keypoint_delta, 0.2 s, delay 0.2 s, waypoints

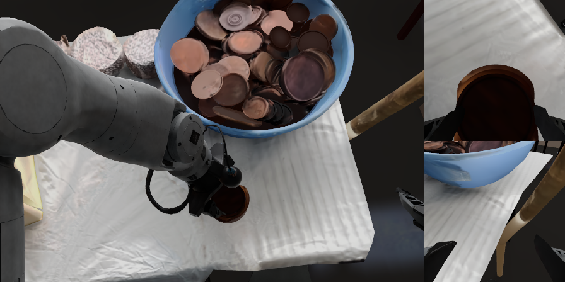R 374 652 202, -41 60 68, 86 2 50, 82. L 32 762 200, 40 91 -15, -33 -1 -94, 69. Camera 812, 0 92 39, 100 0 0

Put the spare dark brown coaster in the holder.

L501500499495501489503500514
